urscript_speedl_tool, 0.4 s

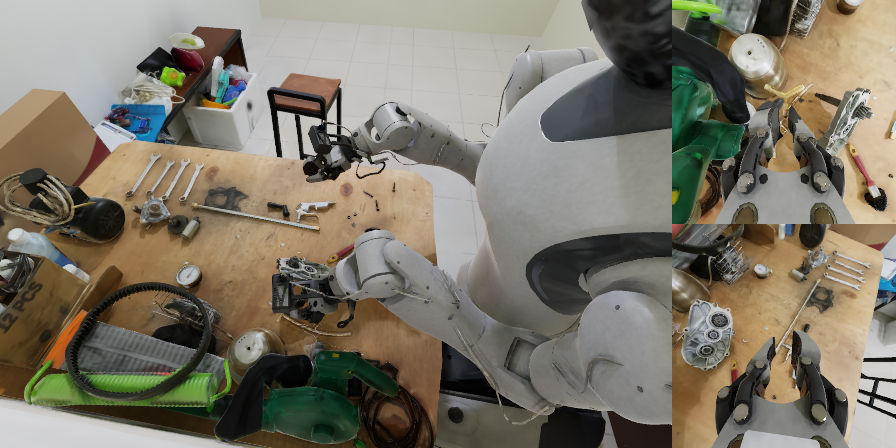R -71 600 574, -85 49 -21, -29 -8 95, 21. L -88 670 241, -67 74 -7, -12 -2 99, 6. Camera 812, 0 82 57, 100 0 0

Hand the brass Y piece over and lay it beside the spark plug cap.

speedl(in_tool([0.040, -0.039, 0.009, 0.33, 0.20, -0.38]), a=5) # right
rq_move(217) # right
speedl(in_tool([0.060, 0.072, -0.040, -0.34, 0.20, 0.33]), a=5) # left
rq_move(255) # left
